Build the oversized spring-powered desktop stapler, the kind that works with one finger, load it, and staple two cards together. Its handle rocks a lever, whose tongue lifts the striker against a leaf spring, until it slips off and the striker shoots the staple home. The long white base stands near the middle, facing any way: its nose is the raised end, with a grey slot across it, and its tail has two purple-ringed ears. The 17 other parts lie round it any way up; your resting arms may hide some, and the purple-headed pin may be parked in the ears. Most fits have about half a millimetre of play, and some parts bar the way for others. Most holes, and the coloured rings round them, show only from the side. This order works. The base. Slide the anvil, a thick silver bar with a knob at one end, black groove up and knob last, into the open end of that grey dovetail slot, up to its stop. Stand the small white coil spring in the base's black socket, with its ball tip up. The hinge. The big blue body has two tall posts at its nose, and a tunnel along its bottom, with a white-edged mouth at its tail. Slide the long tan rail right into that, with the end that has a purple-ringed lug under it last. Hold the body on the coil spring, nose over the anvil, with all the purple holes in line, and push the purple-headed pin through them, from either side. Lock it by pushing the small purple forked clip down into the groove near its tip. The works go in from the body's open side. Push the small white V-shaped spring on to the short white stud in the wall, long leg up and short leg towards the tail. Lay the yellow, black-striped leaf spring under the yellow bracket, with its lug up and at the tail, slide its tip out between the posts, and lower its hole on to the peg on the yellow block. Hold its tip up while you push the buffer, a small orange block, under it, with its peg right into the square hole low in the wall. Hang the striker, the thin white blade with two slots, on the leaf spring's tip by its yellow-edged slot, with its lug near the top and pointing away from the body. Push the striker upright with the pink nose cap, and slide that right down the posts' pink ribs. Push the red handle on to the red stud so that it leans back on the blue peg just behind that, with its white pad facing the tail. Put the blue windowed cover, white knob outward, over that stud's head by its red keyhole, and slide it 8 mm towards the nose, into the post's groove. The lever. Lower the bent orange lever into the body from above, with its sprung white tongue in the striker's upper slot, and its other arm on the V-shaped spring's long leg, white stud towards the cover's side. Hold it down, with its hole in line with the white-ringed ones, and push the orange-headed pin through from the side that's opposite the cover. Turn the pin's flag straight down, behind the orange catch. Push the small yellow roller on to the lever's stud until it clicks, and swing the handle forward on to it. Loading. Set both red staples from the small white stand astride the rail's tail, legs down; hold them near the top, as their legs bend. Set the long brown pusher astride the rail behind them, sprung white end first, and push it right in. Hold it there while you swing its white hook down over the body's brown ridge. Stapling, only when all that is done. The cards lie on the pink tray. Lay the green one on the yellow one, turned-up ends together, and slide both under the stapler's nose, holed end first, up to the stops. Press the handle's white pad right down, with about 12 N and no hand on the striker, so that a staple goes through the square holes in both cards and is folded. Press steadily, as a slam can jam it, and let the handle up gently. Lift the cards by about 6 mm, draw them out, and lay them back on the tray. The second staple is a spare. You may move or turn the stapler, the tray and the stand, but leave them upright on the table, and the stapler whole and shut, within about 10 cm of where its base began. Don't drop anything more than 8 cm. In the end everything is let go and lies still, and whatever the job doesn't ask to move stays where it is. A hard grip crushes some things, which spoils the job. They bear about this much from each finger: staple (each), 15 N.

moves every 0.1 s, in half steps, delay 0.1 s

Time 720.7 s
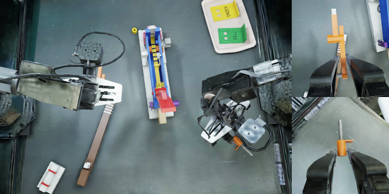C576 R563700267546577456426505433015 L465677297505594534600498493008

R488500535502532493490 L576464537499492496493
R489500526500524494490 L557470527499494496493
R491502526500524494490 L555472526499496496493
R491502529500528492490 L566468529499496496493
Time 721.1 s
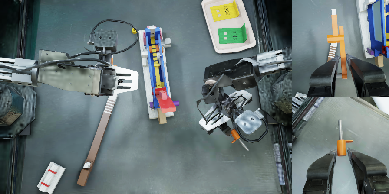C576 R562699272541577450418507443015 L474673302503594533600498498008

R489500536500532492490 L577466538499494496493
R491502526500524494490 L555474529
R491502526499524493490 L555474529500496494493
R490502531500528492490 L566470529499496493493
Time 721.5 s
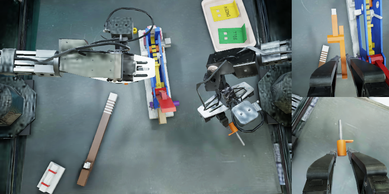C576 R561698277535576445411508455015 L483670308502594533600498503008

R488500538500534492490 L574468538499494493493
R486498542499536490490 L578472546499492493493
R486500545498538491490 L579474547499492493493
R488502540498532491490 L567478539500492494493
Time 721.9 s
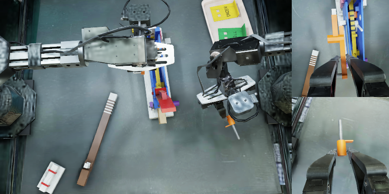C576 R560697284526575440404511473015 L495668315501595532600497508008

R488500543499536490490 L556502536500492492493
R484500549498542489490 L549524534499492487493
R483500556496546487490 L535530525500496479493
R482500558495548488490 L520526517503500473493
